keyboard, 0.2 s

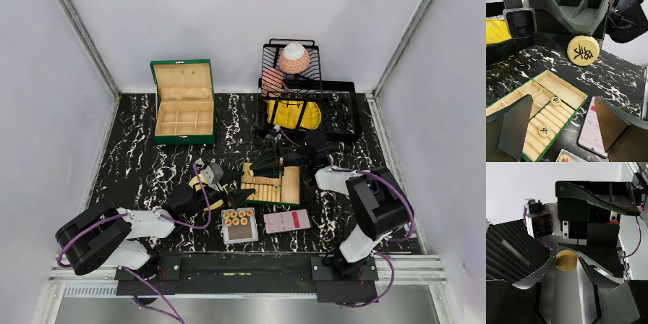R 21 716 395, -99 -1 -11, 1 97 -23, 25. L -4 770 383, 85 -11 51, 48 -21 -85, 72. Camera 950, -1 86 51, 100 1 0

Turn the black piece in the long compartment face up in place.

R> a1 r1 s1 x10 L> d2 r12 w1 i2 l2
